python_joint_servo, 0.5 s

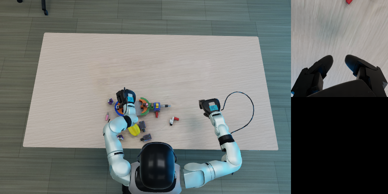R joints -37 -78 39 7 -16 0 2, 320 -264 147, 1 1 -100, 90 44 2, 23, tips -11 66 126, -10 97 124, -47 42 56. L joints -85 34 -112 20 -3 65 13, 388 186 92, 14 50 -86, 97 -26 0, 28, tips 11 61 127, 11 97 130, 46 40 54. Camera 59 57 1200, 30 0 -95, 3 -100 1
right.servo_j([-0.645, -1.363, 0.686, 0.128, -0.275, 0.009, 0.031])
right.gripper.move(0.023)
right.move_thumb(-0.011, 0.066, 0.126)
right.move_index(-0.010, 0.097, 0.124)
right.move_middle(-0.047, 0.042, 0.056)
left.servo_j([-1.482, 0.598, -1.960, 0.357, -0.050, 1.130, 0.220])
left.gripper.move(0.028)
left.move_thumb(0.011, 0.061, 0.127)
left.move_index(0.011, 0.097, 0.130)
left.move_middle(0.046, 0.040, 0.054)

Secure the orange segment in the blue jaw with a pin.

right.gripper.move(0.029)
right.move_thumb(-0.011, 0.067, 0.126)
right.move_index(-0.010, 0.096, 0.123)
left.servo_j([-1.504, 1.176, -2.321, -0.237, 0.345, 1.056, 0.719])
left.gripper.move(0.038)
left.move_thumb(0.011, 0.060, 0.127)
left.move_index(0.012, 0.098, 0.130)
